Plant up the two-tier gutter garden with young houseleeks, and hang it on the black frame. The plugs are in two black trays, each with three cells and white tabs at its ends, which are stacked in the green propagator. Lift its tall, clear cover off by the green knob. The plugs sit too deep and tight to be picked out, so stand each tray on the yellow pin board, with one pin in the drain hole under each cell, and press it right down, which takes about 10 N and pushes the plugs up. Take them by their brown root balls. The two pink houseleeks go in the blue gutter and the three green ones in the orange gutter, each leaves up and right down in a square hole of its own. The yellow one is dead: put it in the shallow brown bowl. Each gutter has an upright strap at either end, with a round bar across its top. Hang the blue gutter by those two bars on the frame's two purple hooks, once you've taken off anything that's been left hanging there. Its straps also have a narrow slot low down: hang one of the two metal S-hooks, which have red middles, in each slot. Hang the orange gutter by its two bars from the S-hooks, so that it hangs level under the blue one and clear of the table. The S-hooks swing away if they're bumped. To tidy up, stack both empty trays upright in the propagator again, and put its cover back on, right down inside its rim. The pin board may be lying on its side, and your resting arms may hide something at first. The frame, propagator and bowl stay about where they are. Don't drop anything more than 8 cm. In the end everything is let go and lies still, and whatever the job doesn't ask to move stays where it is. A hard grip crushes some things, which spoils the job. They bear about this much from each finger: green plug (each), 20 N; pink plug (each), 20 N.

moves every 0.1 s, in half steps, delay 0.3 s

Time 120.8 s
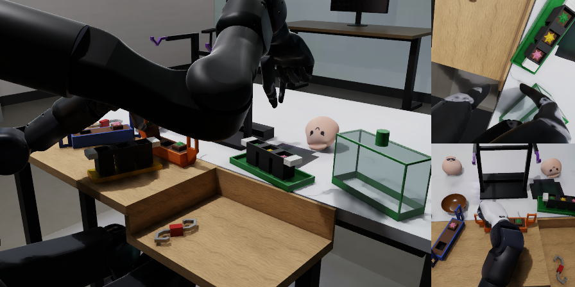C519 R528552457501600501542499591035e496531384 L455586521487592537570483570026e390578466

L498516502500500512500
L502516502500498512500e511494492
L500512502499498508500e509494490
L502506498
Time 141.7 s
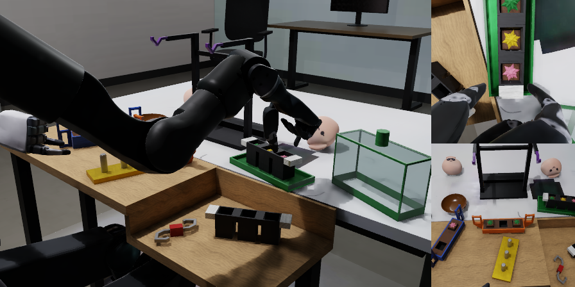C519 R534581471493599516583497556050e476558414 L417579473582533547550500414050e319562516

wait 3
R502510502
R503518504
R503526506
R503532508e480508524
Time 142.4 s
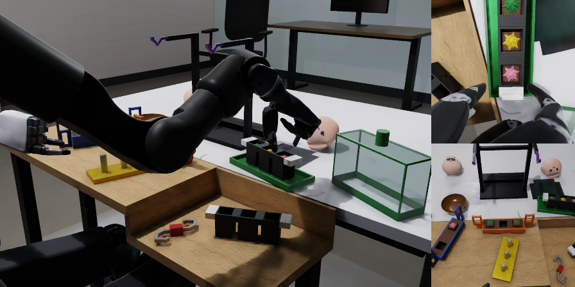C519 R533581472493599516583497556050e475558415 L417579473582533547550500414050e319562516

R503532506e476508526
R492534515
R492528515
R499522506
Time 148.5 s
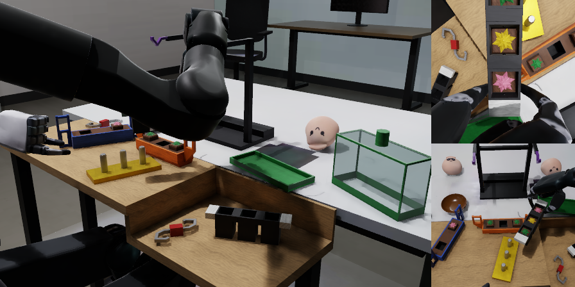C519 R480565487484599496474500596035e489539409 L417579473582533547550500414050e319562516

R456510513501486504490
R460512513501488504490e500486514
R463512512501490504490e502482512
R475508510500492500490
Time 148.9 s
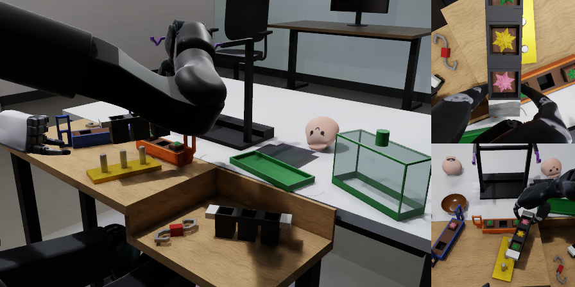C519 R469569490484599493459500591035e489538412 L417579473582533547550500414050e319562516

R480502511502494502490
R479506510502494502490
R483506507
R487508506500498502490e501494506
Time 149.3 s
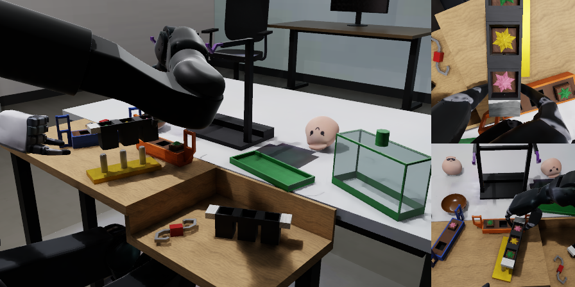C519 R462572492484598492453500588035e488537414 L417579473582533547550500414050e319562516

R489512506e501492506
R491508506500498502490
R491504510
R493506505
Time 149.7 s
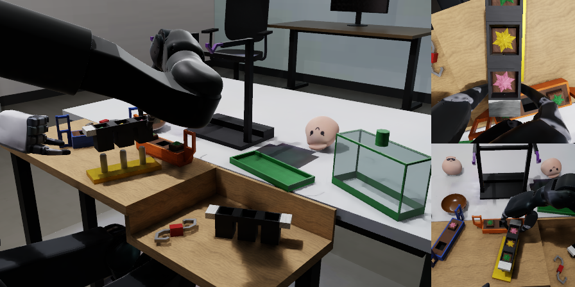C519 R459574493485598492450500586035e488537416 L417579473582533547550500414050e319562516

R494504503
hold
hold
hold
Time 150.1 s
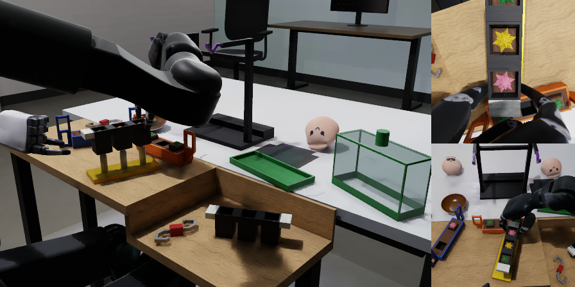C519 R458575493484598492449499586035e487537416 L417579473582533547550500414050e319562516

R498502502
R499504504
R499504504499500504490
R499506506
R499508504
R497508505501500504490
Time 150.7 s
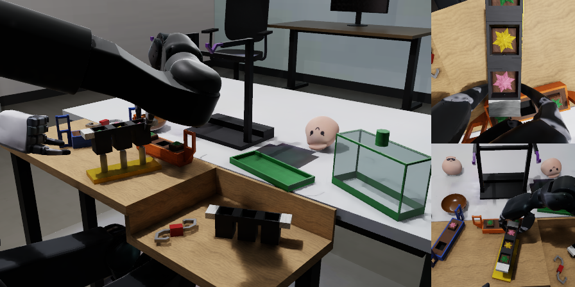C519 R458575494484598492449499586035e487537417 L417579473582533547550500414050e319562516

R498512502
R498514500e502496498
R498514498e504494497
R502510498
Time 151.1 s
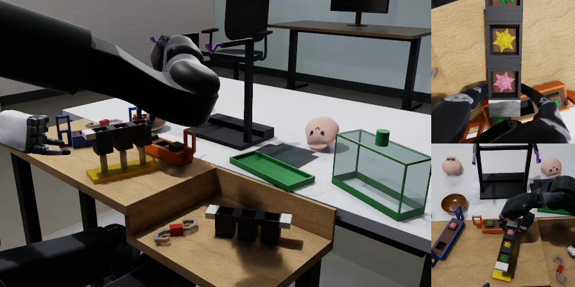C519 R458576495483598492449498586035e487537417 L417579473582533547550500414050e319562516

R504504499
hold
hold
hold
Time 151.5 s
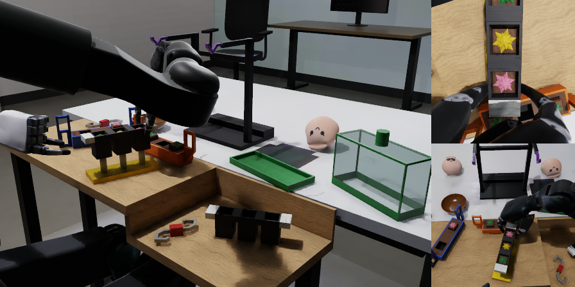C519 R458579495482598492449497586035e487538417 L417579473582533547550500414050e319562516

L512500508500500500506
L523500516500500500506
L537498526500498500509
L545496529500498500507
L549494526
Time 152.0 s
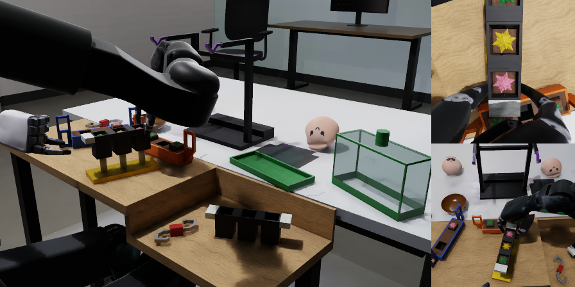C519 R458579495482598492449497586035e487538417 L417579474582533547550500414052e320562516

L549494524
L544496523
Re506486499 L542498521
Re506484499 L535498518
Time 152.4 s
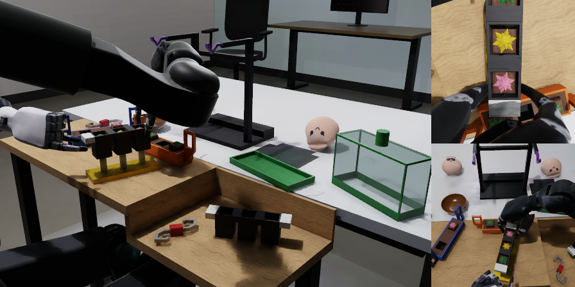C519 R458579495481598492449497586035e487537417 L425579479581534548552499414057e325561519

L529498513e529490513
L517498507500500500487e520490511
L509496505500500500487
L505496503500500498493
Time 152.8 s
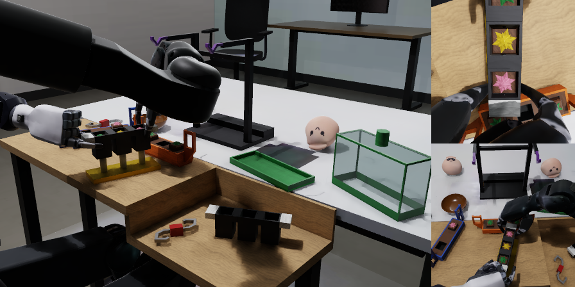C519 R458579495481598492449497586035e487536417 L431579483581534548551500414057e330560521

hold
hold
hold
L502500500500500500460
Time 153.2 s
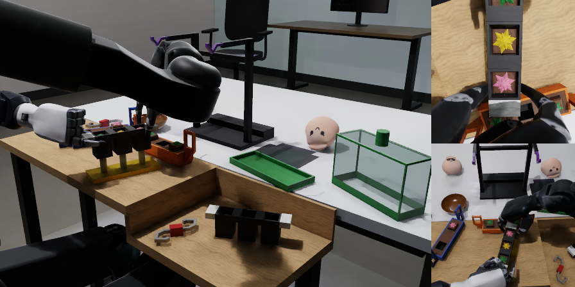C519 R458579495481598492449497586035e487536417 L433579484581533548551500414049e332559522

L502500500500500500460
L500500500500500500471
L500500500500500500471
L500500500500500500471
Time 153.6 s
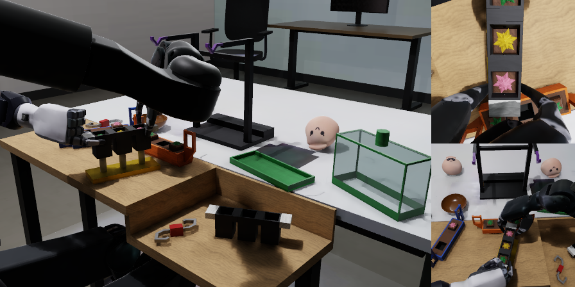C519 R458579495481598492449497586035e487535417 L433579484581533548551500414034e333559522

R500504500 L502504500
R500506500 L502508500
R500510500498500500490 L502516500
R498514500 L502520500
R498518500498498500490 L500526500502500500490
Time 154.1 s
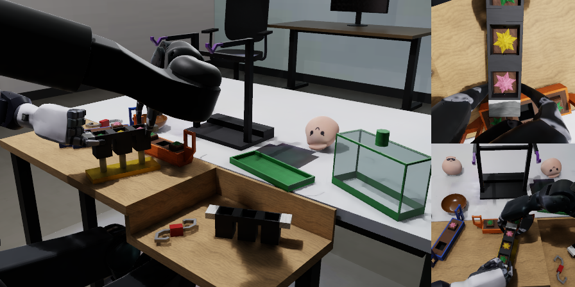C519 R458579495481598492449497586035e487535417 L433579484581533548551499414034e333559522

R498524498e499498504 L500530498
R498528498e499500504 L498534498
R498522498 L498530498
R498514498 L498520498
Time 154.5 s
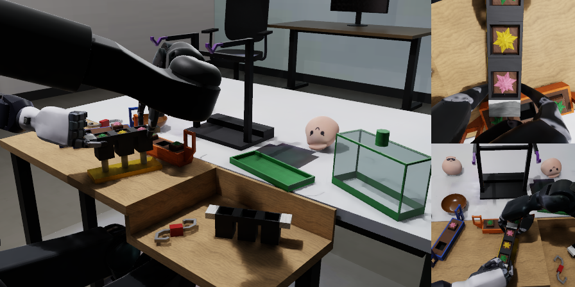C519 R459581496482598492450498586035e487535418 L434581484582531548551499414034e333560521

R496514499 L498520498
R496516499 L498522498
R496520499 L496526499
R494518499 L496524499
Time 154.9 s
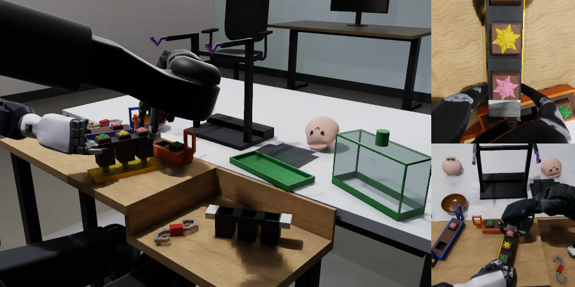C519 R459584496482598491450498586035e487536418 L434584484582531548551499414034e333562520

R494518499 L496524499
R496512499e501496504 L496518499
R496508499e501494504 L496512501
L498506500
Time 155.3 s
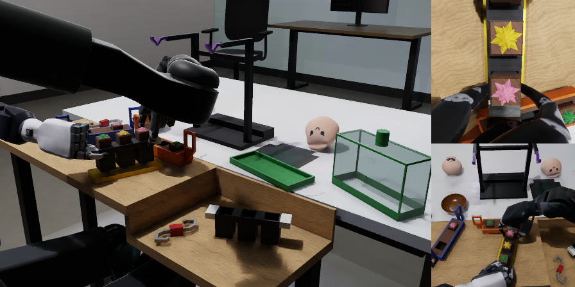C519 R459587496482598491450498586035e487537418 L434587484582531548551499414034e332563519

L498506500
R496502499 L498506498
R496502499 L498506498
L498506500
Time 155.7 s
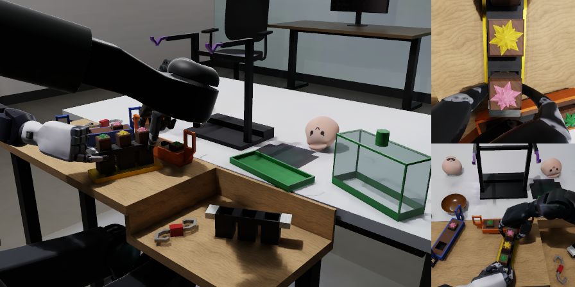C519 R459588496482598491449498586035e487537418 L434588484582531548551499414034e332564518

L498506500
L498504500
L498504498
L498504500
L498504498
L498504500
L498504500
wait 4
R500500500498500500520 L500502500500500502520
R500500500498500500520 L500502500500500502520
R498500498498500500516 L500502498500500500516
R502496502500502500505 L504486499499498494505
R504498501 L506484501
R506498499 L504486501
R504498499 L504490499
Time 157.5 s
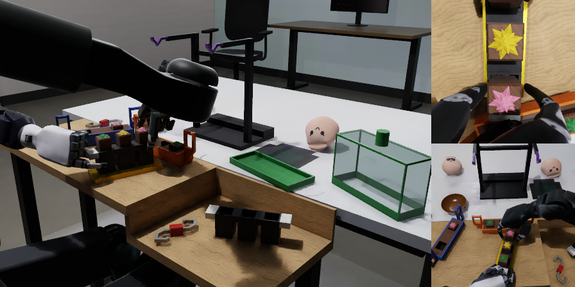C519 R458589495482598490449499586044e486537418 L433591484581534548551501414044e332564518

R508488499 L504478499
R512478500 L504468501
R516458501502498500500 L500450500
R517442503 L499436504500502502500
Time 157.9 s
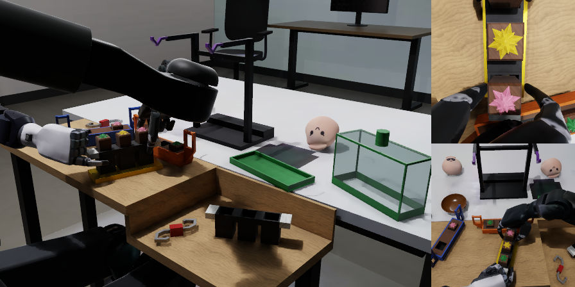C519 R458589495481598489449500586044e487536418 L433590484581533549552500414044e332564518

R512430500504496499500 L494416501
R508426499 L492404501502504500500
R504444497502500500500 L488406498
R502462498 L486412498502504498500
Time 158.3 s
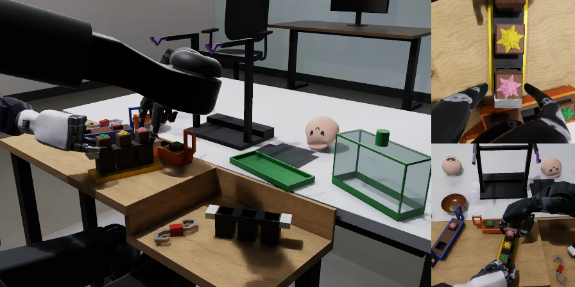C519 R460582495480597489449499586044e488533418 L433580483581534548551499414044e333560521

R499476496498502500500 L488428498
R497492494498504500500 L479444506502502502500e502438534
R497504496498504500500 L469456511501500504500e489432532
R500506498 L459492519505500503500
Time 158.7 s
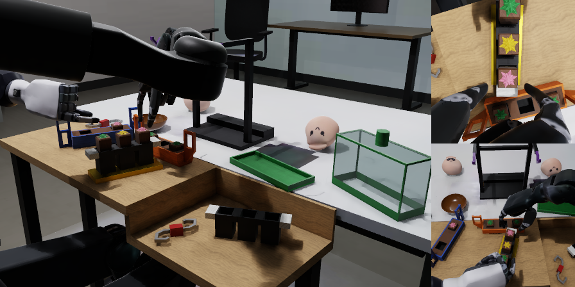C519 R459572494479597490448498586044e490528417 L431564482582535546550497413044e334552527

L453528522507500503500
L456560513507502505500
L463566512507502505500
L471560507505502503500
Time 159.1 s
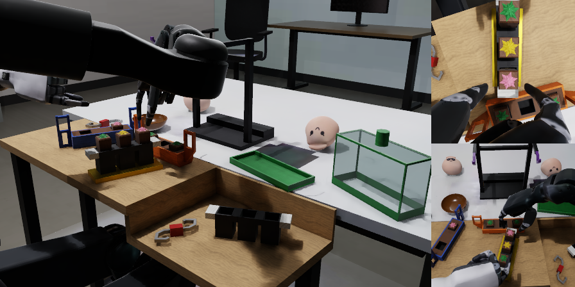C519 R459572494479597489449499586044e490527417 L425558483583534545548498412044e331544530

L477550506503502504500
L484536503
L488528504500500502500
L490522502502502500500
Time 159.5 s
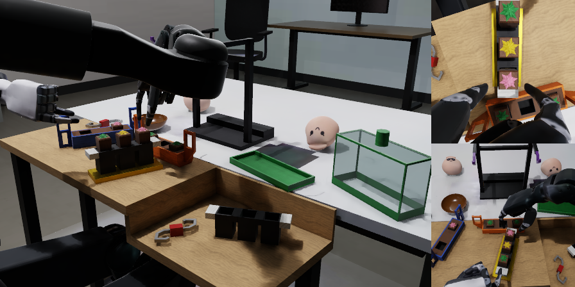C519 R459572494479597489449499586044e490527417 L420567484584532544545502411044e323545528

L488524502
L490522502502502502500
Re502490500 L490520502
Re502490500 L490520502502502500500
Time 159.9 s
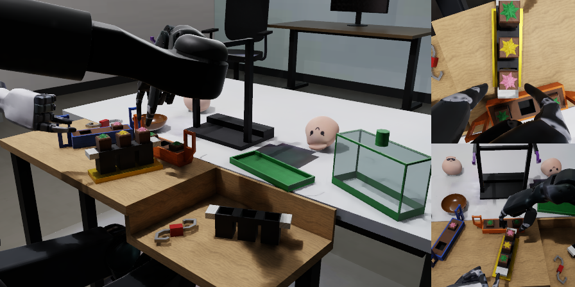C519 R459572494479597489449499586044e490527417 L418571484585531543544503410044e320546527

R502496500 L490520502
R501492504 L492516501
L496510501
L498504500
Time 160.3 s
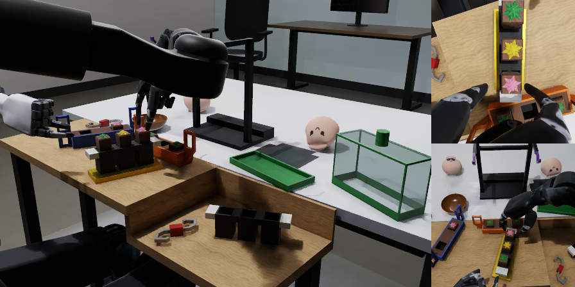C519 R459574493479597488449500586044e490527417 L417574484586530542543504410044e318547526

L498504502
L498504502
L498504502
hold
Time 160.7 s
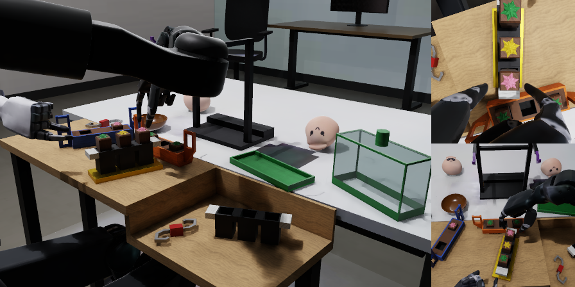C519 R459572493479597489450499586044e490527417 L416575484586530542543504410044e318547525

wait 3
R498506500
R496514501
R496524503
R494530503
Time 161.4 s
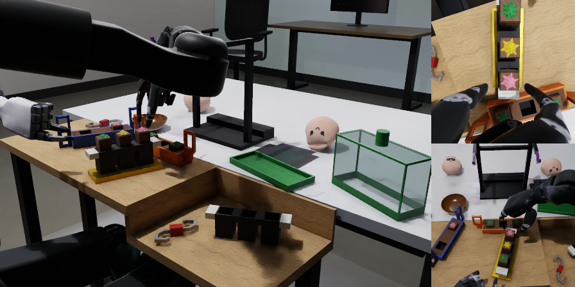C519 R459572494478597489450499586044e490527417 L416575484586530542543504410044e318547525

R490534502498498500500
R488532502
R490528502
R490524502
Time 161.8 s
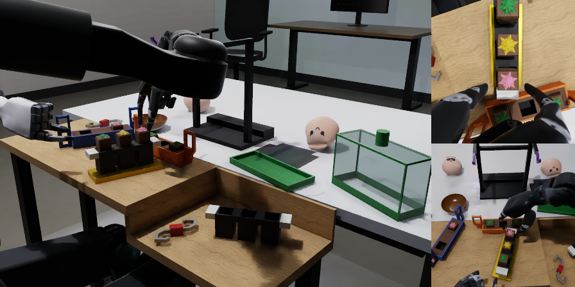C519 R459575494479597489450499587044e490528417 L416575484586530542543504410044e318547525

R492516499500496500495
R494510499500496500495
R498506498500498500491
R498506498500498500491
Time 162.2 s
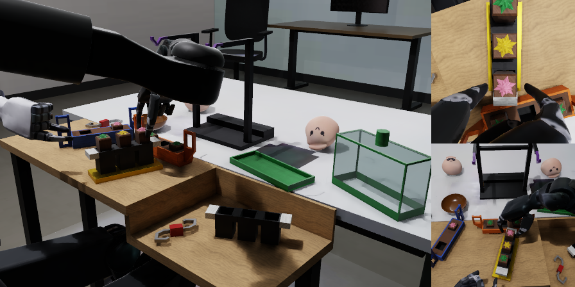C519 R458579495479597489450499587044e489530418 L416575484586530542543504410045e318547525

R498506498500498500491
R498506498500498500491
R498504498500500500491
R498502500500500500491
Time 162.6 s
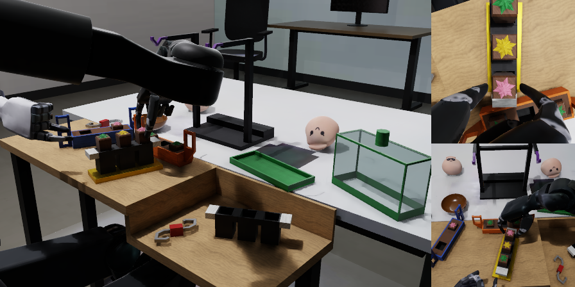C519 R458579495479597489449499586036e489530419 L416575484586530542543504410045e318547525

R500502500500500500491
R500500500500500500491
R498500500500500500495
R500500500500500500495
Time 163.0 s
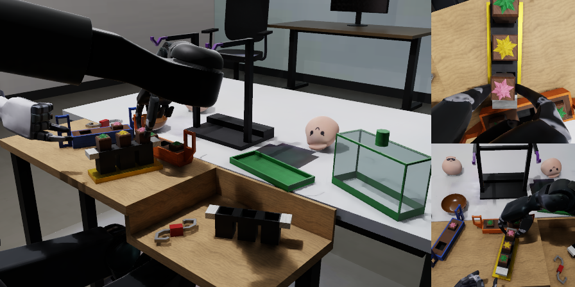C519 R457580495479597489449499586026e489531419 L416575484586530542543504410045e318547525

R500490500500500500495
R500478500500500500505
R499460504
R495446509
